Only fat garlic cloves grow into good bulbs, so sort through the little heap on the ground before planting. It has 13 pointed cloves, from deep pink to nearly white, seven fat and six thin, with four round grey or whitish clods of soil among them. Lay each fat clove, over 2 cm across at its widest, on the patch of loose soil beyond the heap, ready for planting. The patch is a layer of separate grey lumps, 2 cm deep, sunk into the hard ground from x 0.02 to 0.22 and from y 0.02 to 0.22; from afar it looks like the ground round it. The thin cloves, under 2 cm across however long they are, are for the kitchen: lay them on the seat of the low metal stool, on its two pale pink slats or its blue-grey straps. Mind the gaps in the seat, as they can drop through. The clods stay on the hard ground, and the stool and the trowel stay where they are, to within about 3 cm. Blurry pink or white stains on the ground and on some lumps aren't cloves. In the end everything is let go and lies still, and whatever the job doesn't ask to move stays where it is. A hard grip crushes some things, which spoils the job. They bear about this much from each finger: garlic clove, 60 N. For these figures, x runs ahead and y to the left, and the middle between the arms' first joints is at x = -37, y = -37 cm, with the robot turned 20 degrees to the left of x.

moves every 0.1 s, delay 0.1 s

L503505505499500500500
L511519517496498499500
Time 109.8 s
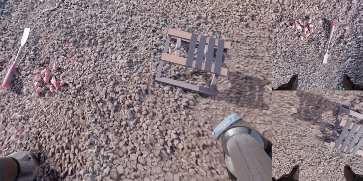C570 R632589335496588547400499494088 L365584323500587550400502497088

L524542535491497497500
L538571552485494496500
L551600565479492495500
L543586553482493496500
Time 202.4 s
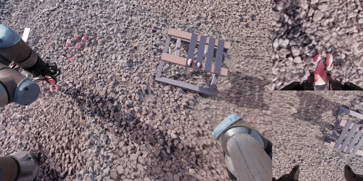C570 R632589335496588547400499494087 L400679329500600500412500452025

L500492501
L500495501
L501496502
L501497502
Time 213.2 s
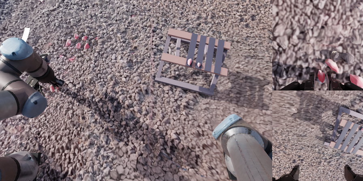C570 R632589335496588547400499494087 L407688323500600500407500536016

L499501500500500500485
L500500500500500500486
L500500500500500500486
L500500500500500500486
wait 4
L500497500
L500494500
L500489500
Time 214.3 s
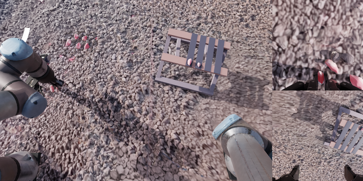C570 R632589335496588547400499494087 L406688323500600500407500536014

L500483501
L502480501
L503478500
L507480499
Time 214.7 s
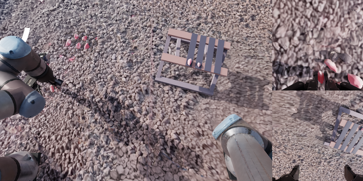C570 R632589335496588547400499494087 L406684323500600500407500536014

L511482498
L511486498
L510490498
L508493499
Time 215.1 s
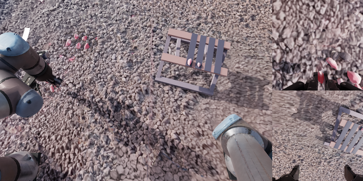C570 R632589335496588547400499494087 L408681322500600500407500536014

L506495499
L505496499
L505496499
L505496499
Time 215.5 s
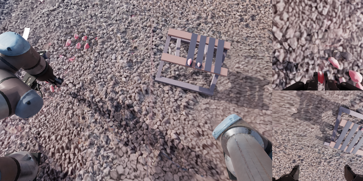C570 R632589335496588547400499494087 L409680322500600500407500536014

L505496500
L505496500
L505496500
L505496500
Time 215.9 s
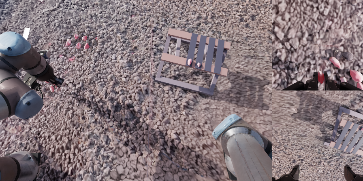C570 R632589335496588547400499494087 L410679322500600500407500536014

L504497500
L503498500
L502498500
L502498500
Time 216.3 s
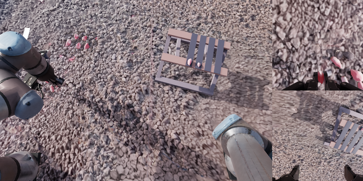C570 R632589335496588547400499494087 L411678322500600500407500536014

L501498501
L501499501
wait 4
L502499502
L507497507
L516493514
L526488524501501500490
L538483534
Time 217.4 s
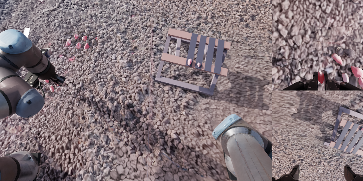C570 R632589335496588547400499494087 L414677324500600500407500536014

L550478544501502499490
L561474553
L572471560501503499490
L583469565502503499490
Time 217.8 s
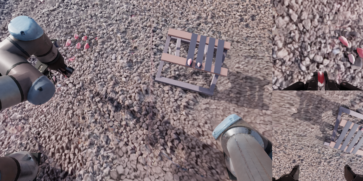C570 R632589335496588547400499494087 L426671335501600501407500538014

L592467569502503499490
L600467571502504499490
L606467571502504499490
L582475553502503499490
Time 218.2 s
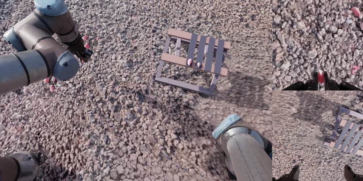C570 R632589335496588547400499494087 L448663353502600503408501540014

L586476551502503499490
L590477550502503499490
L601477552502503499490
L610477552502504498490
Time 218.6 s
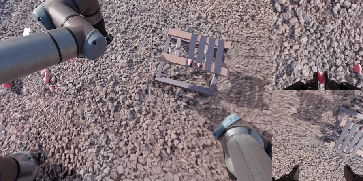C570 R632589335496588547400499494087 L470657366503600505410501543014

L614479548502504498490
L614481543502504498490
L611485536502504498490
L607488529502504498490
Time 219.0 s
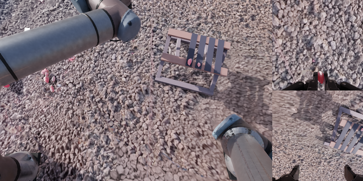C570 R632589335496588547400499494087 L498651378506600506411502546014

L601491522502504498490
L594494516502504498490
L586497511502503498490
L578500506501503499490
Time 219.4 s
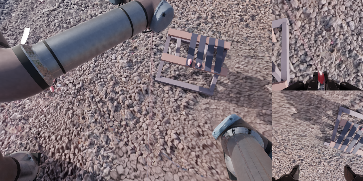C570 R632589335496588547400499494087 L522648384508599508413503549014

L569502502501503499490
L560503499501503499490
L551504497
L541504496
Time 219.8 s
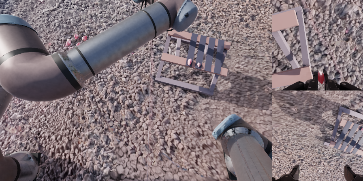C570 R632589335496588547400499494087 L540648385509599509414504551014

L532504495501502499490
L522504496
L514504497
L508504498
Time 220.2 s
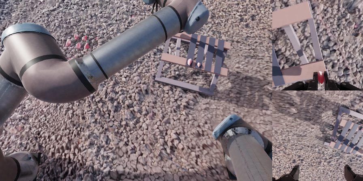C570 R632589335496588547400499494087 L546649384510599510415504552014

L504503499
L501503500
L500503500
L500503500
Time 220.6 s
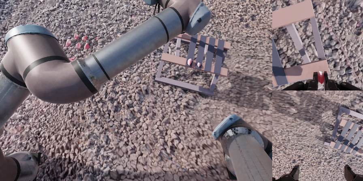C570 R632589335496588547400499494087 L547649384511599510415504552014

L500502500
hold
hold
hold
hold
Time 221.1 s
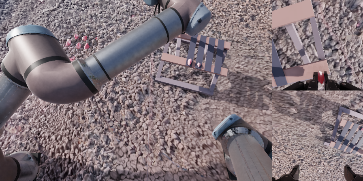C570 R632589335496588547400499494087 L547649384510599510415504552014

hold
L500504500
L500508500
L500508500
L499510500
L499510499
L499508499
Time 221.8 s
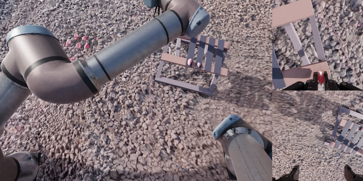C570 R632589335496588547400499494087 L547653384510599509415504552014

L500506500
L500505500
L500503500
L500502500
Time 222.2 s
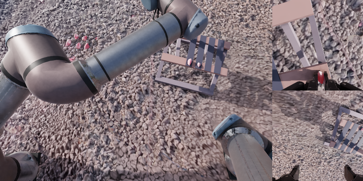C570 R632589335496588547400499494087 L547655384510599509415504552014

L500500500500500500514
L500499500500500500508
L500497500500500500508
L500495500500500500508
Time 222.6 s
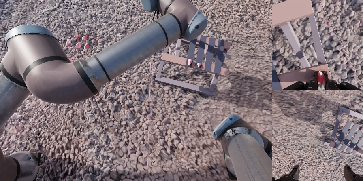C570 R632589335496588547400499494087 L547655384510599509415504552020

L500491500500500500506
L500487500
L500484500
L500482500
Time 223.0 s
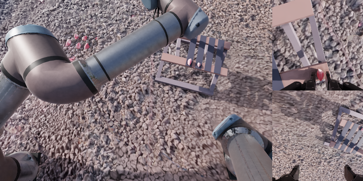C570 R632589335496588547400499494087 L547652384510599510415504552022

L500487500
L500491500
L500496500
hold
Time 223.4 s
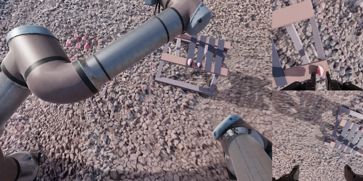C570 R632589335496588547400499494087 L547649384510599510415504552022

hold
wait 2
L498501501
L493500503500498500500
L484500506500497500500
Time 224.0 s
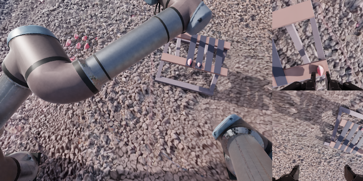C570 R632589335496588547400499494087 L547649384510599509415504552022

L473499510499495500500
L460496515499493500500
L447497517499492501500
L435499517498490501500
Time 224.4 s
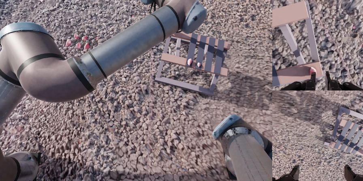C570 R632589335496588547400499494087 L540650386509599509413503549022

L422500517498489501500
L410502514498487501500
L399504510498486501500
L388506504498485501500
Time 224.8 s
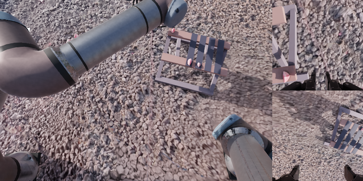C570 R632589335496588547400499494087 L521650390507599508408503540022

L379509496498484501500
L371513487497483501500
L399510487498487501500
L395513480498487501500
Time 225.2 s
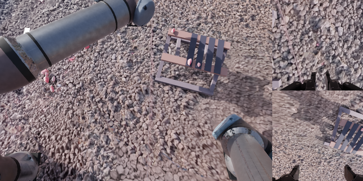C570 R632589335496588547400499494087 L492653389505600507404503528022

L391516472498486501500
L379520462498485501500
L403517467498488501500
L398520458498487501500
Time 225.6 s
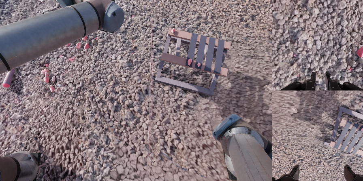C570 R632589335496588547400499494087 L466657382503600505401502517022

L395523450498487501500
L387527440498485501500
L410521450498488500500
L410523444498488500500
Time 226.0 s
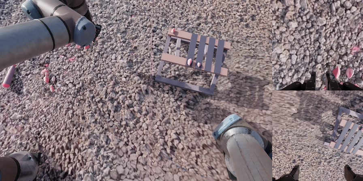C570 R632589335496588547400499494087 L442663370501600504400501506022

L411525439498488500500
L409528432498488500500
L410529428498488501500
L416529428498488501500
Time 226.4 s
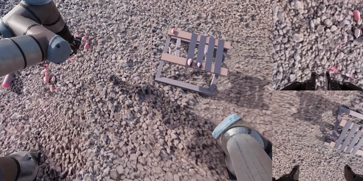C570 R632589335496588547400499494087 L421669355501600502400501496022

L425527433498489501500
L437524440499491500500
L450519451499493500500
L464514463499495500500
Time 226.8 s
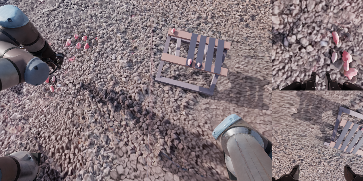C570 R632589335496588547400499494087 L404676340500600500401500488022

L478509476500496500500
L487505486
L493502492
L496501496
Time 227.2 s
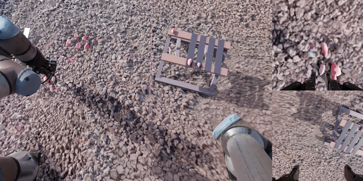C570 R632589335496588547400499494087 L399678334500600500401500485022

L498500498
hold
hold
hold
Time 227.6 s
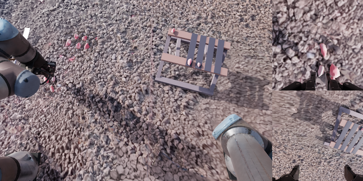C570 R632589335496588547400499494087 L399678334500600500401500484022

hold
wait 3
L500501500499500500512
L500502500499500500512
L500504500
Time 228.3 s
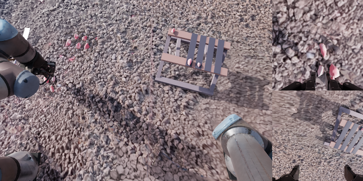C570 R632589335496588547400499494087 L398678333500600500401500484022

L500505500
L500507500500501500496
L501509501500501500492
L500512500500501500492
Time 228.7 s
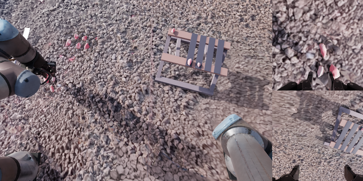C570 R632589335496588547400499494087 L398679334500600500401500484033

L500514500500500500492
L500516499
L500516499
L500517499
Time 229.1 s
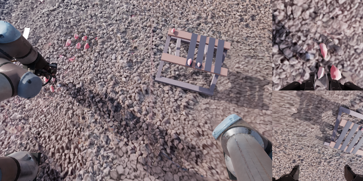C570 R632589335496588547400499494087 L398683334500600500401500485025

L500517499
L500515500
L500514500
L500511500
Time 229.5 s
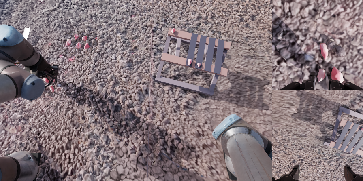C570 R632589335496588547400499494087 L398686334500600500401500484025

L500509499
L500507499
L500505499
L500504499500500500475
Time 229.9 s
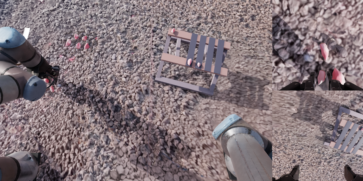C570 R632589335496588547400499494087 L398688334500600500401500484025

L500503500500500500475
L500502500500500500475
hold
L500500500500500500485
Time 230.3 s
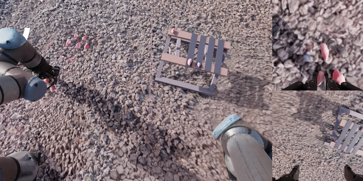C570 R632589335496588547400499494087 L398688334500600500401500484016

L500500500500500500485
L500500500500500500485
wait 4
L500497500
L500494500
L500489500
L500484500
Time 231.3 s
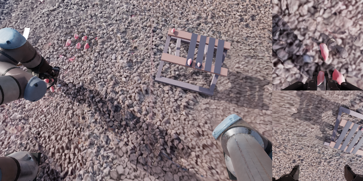C570 R632589335496588547400499494087 L398688333500600500401500484016

L501480501
L501478501
L502478501
L503478500
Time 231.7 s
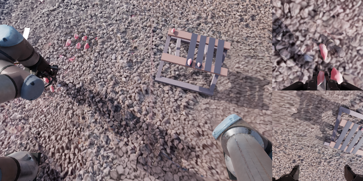C570 R632589335496588547400499494087 L398684333500600500401500484016

L507480499
L510482498
L512486497
L513490497
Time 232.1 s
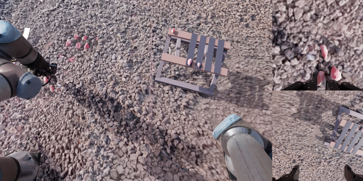C570 R632589335496588547400499494087 L400679333500600500401500484016

L512492497
L511494498
L510495498
L509496498
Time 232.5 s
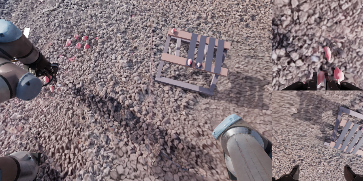C570 R632589335496588547400499494087 L402678332500600500401500484016

L509496499
L508496499
L507497499
L507497499
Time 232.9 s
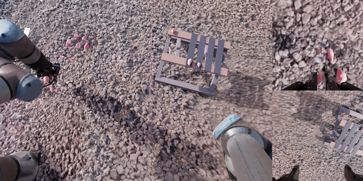C570 R632589335496588547400499494087 L404677331500600500401500484016

L506497499
L505497499
L505497499
L505497500
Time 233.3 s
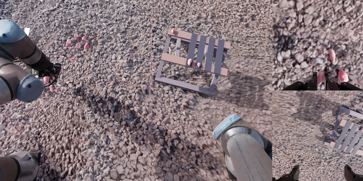C570 R632589335496588547400499494087 L405677331500600500401500484016

L505498500
L505498500
L505498500
L505497500
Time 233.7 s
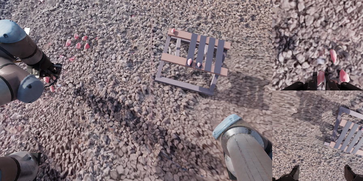C570 R632589335496588547400499494087 L406677331500600500401500484016

L505497499
L505497499
L505497499
L504498500
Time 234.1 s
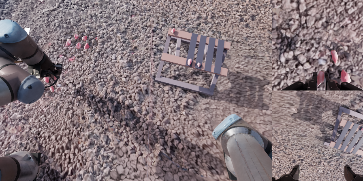C570 R632589335496588547400499494087 L407677330500600500401500484016

L503498500
L502498500
L501498501
L501498501
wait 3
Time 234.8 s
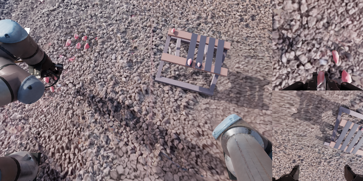C570 R632589335496588547400499494087 L408676330500600500401500484016

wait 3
L502500502
L510497507
L523493516500502500490
L539488526
L556482536500503500490
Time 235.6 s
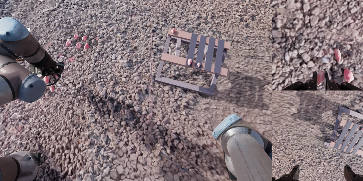C570 R632589335496588547400499494087 L411675333500600500401500485016

L574477544500504500490
L591473549500505500490
L606470551500506500490
L621469550499506500490
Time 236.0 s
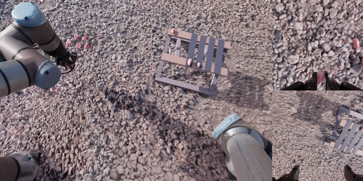C570 R632589335496588547400499494087 L430669344500600500401500489016

L596476537499505500490
L605476534499505500490
L614476529500505501490
L631474526500506501490
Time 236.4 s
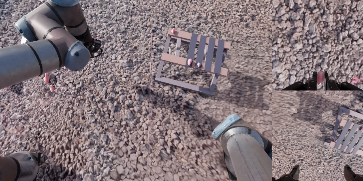C570 R632589335496588547400499494087 L456662355500600500400500493016

L606480518500505501490
L614481512500505500490
L619482505500506500490
L631482497500506500490
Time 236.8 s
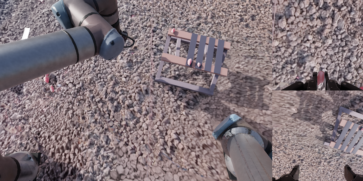C570 R632589335496588547400499494087 L484656360500600500400500498016

L604487495500505500490
L607488488500505500490
L606490481500505500490
L610491474500506501490
